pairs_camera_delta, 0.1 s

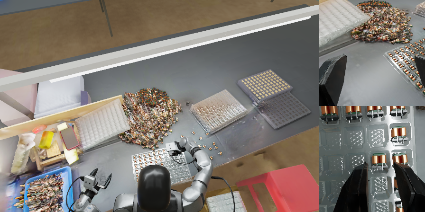R 78 300 1141, -47 54 70, -17 -83 53, 29. L -290 347 921, 34 -60 72, 94 21 -27, 80. Camera 1133, -1 -57 -82

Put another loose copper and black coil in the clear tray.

R: position x=+1 y=-5 z=-7 rotation rx=+0.0 ry=+0.3 rz=+0.2 grip=+6 | L: position x=+0 y=+0 z=+0
